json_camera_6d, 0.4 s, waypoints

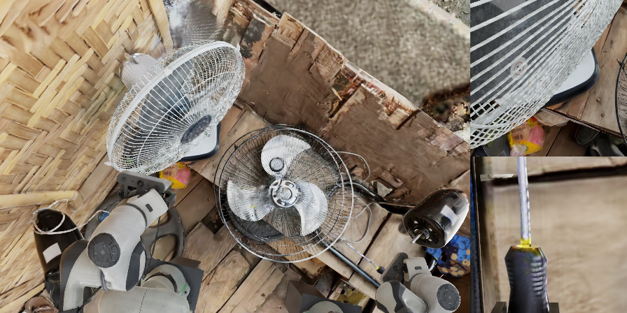R 569 441 1354, -3 15 99, 64 -75 13, 31. L -233 83 1073, 10 -31 95, 97 24 -3, 88. Camera 1469, 0 -14 -99
{"right": {"position": [0.569, 0.441, 1.354], "rotation": [-0.765, -0.640, 0.072, 0.643, -0.754, 0.133], "gripper": 0.031}, "left": {"position": [-0.233, 0.083, 1.073], "rotation": [0.218, -0.921, -0.322, 0.971, 0.239, -0.027], "gripper": 0.088}}

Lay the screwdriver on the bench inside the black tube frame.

{"right": {"position": [0.580, 0.444, 1.381], "rotation": [-0.783, -0.617, 0.082, 0.622, -0.769, 0.148], "gripper": 0.000}, "left": {"position": [-0.233, 0.083, 1.073], "rotation": [0.218, -0.921, -0.322, 0.971, 0.239, -0.027], "gripper": 0.088}}
